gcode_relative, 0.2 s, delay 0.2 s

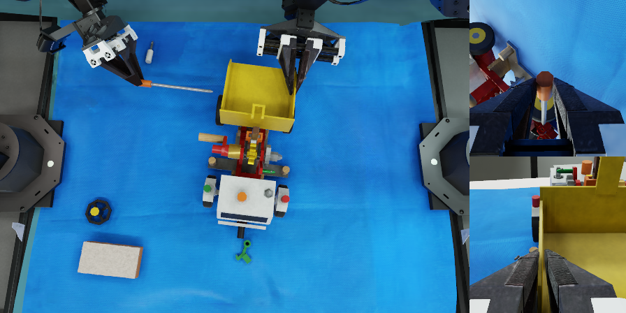R 115 -92 132, -99 13 -11, 13 99 0, 3. L 159 213 68, -64 -42 -64, 71 -2 -70, 12. Camera -136 20 657, 23 -1 -97, 1 -100 1

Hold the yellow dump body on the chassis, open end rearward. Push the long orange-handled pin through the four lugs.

T1 G91 G1 X-0.5 Y0.2 Z0.4 A0.0 B0.0 C0.0 S0.0
T2 G91 G1 X0.0 Y0.0 Z0.0 A0.0 B0.0 C0.0 S0.0
